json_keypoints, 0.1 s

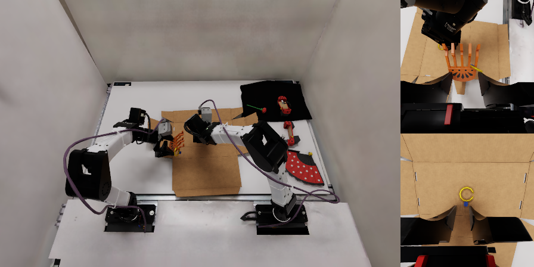R 359 18 40, 67 8 -74, 5 -100 -6, 30. L 267 139 125, 11 -87 -48, -99 -12 -1, 70. Camera -209 2 946, 54 2 -84, 1 -100 -2
{"right": {"points": [278.4, 8.1, 128.4, 357.9, 42.6, 41.7, 360.5, -7.6, 38.6]}, "left": {"points": [254.1, 244.0, 182.2, 222.6, 134.1, 124.5, 311.5, 144.8, 125.2]}}

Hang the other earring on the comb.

{"right": {"points": [283.8, 6.0, 120.4, 364.9, 36.4, 33.6, 364.7, -14.3, 30.5]}, "left": {"points": [254.2, 244.0, 182.0, 243.3, 136.6, 124.5, 291.0, 142.3, 124.8]}}
